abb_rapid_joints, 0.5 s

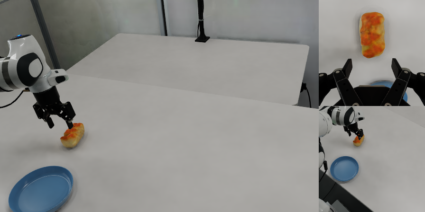R joints 15 5 8 -119 -7 124 14, 522 199 91, 2 -7 -100, 23 -97 8, 80. Camera -13 -629 731, 68 49 -55, 51 -85 -12
MoveAbsJ [14.6,5.4,8.2,-119.3,-7.4,124.4,13.7], vmax, fine, tool0;
g_MoveTo 80.3;

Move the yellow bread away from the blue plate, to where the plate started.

MoveAbsJ [12.8,10.4,8.0,-113.3,-3.4,123.8,6.9], vmax, fine, tool0;
g_MoveTo 80.1;
